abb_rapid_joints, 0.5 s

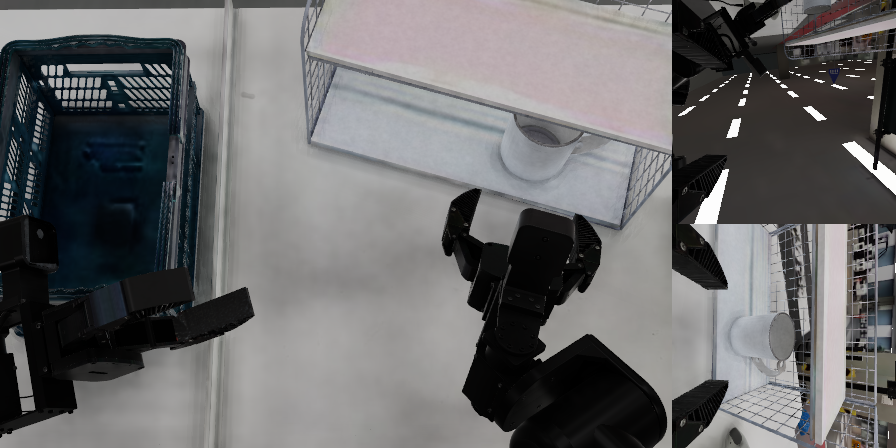R joints -8 -25 41 -88 -43 0 -51, 523 -223 91, 86 -28 -43, -31 -95 -1, 102. L joints -5 30 -9 -84 87 67 -55, 363 75 297, 21 -91 35, -16 32 93, 102. Camera 149 -2 932, 39 -1 -92, -3 -100 0
T_ROB_R: MoveAbsJ [-8.3,-25.5,41.1,-88.5,-42.8,-0.3,-51.5], vmax, fine, tool0;
T_ROB_R: g_MoveTo 101.8;
T_ROB_L: MoveAbsJ [-5.0,30.0,-8.7,-84.3,86.5,66.9,-54.9], vmax, fine, tool0;
T_ROB_L: g_MoveTo 101.8;

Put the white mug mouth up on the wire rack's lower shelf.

Stop;
